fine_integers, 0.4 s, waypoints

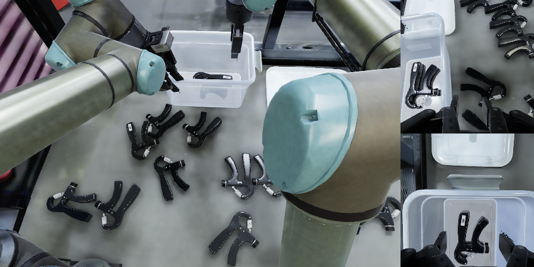R 692 -62 204, 0 0 -100, -100 2 0, 73. L 533 109 216, 2 -47 -88, -99 13 -10, 35. Camera 75 1 765, 47 5 -88, 5 -100 -2
69180,-6165,20417,22027,-22370,-58,7321,53299,10867,21555,18125,-21278,5493,3548

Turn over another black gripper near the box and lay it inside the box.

69202,-6178,20345,22019,-22363,-66,7282,50059,10171,21342,17231,-23051,5519,3519
